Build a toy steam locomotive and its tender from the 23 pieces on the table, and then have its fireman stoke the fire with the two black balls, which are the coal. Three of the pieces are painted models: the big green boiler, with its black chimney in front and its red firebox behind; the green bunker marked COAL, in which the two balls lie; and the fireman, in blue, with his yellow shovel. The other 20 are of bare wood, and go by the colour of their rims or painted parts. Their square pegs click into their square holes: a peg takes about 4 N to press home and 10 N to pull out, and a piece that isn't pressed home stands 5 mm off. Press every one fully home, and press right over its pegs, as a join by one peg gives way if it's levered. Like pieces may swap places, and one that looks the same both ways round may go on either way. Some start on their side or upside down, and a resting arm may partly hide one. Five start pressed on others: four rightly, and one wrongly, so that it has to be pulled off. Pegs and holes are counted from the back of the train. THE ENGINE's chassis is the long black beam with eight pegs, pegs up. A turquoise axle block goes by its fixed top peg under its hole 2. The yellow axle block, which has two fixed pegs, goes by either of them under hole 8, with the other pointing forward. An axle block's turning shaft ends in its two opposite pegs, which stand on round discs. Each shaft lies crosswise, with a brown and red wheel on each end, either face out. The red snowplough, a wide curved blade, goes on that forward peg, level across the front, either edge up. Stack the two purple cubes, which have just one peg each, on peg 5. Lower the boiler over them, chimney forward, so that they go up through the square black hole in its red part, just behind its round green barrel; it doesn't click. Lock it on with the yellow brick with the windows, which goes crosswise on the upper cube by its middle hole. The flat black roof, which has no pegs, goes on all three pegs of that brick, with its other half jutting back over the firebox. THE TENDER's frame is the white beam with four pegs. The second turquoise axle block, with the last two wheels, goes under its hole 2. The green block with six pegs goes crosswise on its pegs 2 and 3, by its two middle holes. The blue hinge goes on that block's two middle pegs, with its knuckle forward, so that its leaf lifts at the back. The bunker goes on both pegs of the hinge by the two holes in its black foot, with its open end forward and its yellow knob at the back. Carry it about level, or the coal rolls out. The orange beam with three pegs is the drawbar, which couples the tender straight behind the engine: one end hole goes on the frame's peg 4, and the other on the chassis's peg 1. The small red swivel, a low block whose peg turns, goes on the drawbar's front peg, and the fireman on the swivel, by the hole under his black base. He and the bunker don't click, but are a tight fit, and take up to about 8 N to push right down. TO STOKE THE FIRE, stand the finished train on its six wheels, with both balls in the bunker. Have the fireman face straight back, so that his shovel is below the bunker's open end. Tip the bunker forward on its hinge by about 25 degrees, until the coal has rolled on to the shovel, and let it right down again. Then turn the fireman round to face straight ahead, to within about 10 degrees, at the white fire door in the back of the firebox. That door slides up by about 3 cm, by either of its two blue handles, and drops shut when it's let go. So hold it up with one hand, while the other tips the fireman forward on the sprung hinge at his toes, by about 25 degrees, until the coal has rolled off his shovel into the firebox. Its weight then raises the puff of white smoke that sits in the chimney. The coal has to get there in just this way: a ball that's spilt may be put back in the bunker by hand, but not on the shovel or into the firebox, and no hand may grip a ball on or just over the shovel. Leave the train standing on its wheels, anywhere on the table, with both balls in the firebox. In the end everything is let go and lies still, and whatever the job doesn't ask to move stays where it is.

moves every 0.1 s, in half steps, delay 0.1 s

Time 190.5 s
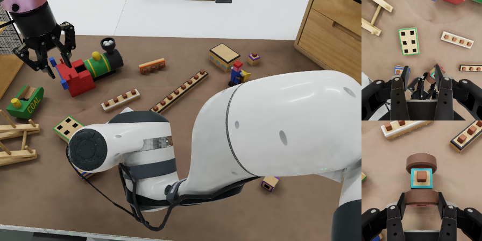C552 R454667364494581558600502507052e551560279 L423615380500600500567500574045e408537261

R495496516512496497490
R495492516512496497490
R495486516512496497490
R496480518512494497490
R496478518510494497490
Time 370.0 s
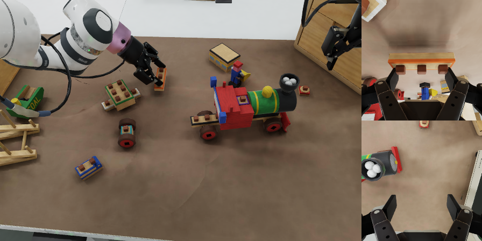C552 R592615375501600499600499497080e586538254 L480665426563578497508496600077e404566324

L496520518494492501490
L495518514496494500490
L497512508
L498504504
hold
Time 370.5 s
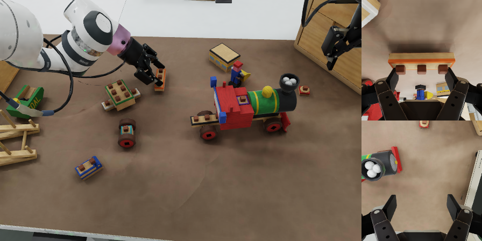C552 R592615375501600499600499497080e586538254 L480668428564577498505499600077e404568326

L500496498
L500496496
L495498494
L495498494
L493498495
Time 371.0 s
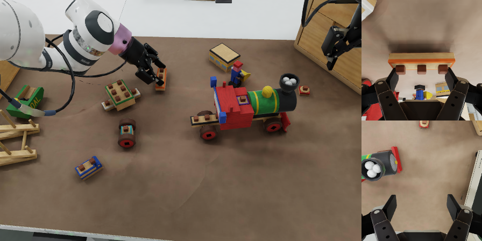C552 R592615375501600499600499497080e586538254 L480668429564577498505499600077e404569326

L495498494
L495498494
L497498494
L497500494
L497502492
L497502492
L497502494
hold
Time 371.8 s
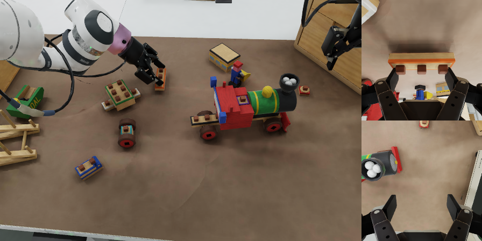C552 R592615375501600499600499497080e586538254 L480667428563577498505499600077e404568326

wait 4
L500504502
L500506502502500496490
L500510502503500492490
L502512502505500489490
L504510504505500489490
